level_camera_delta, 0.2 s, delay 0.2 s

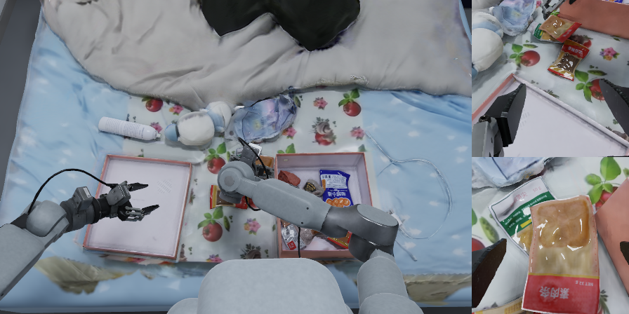R 55 1273 527, 22 86 46, 93 -3 -38, 100. L -243 1123 369, 67 63 40, 51 0 -86, 65. Camera 1365, -1 92 40, 100 1 0

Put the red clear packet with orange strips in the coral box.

R505554495499511499501 L500500500500500500501
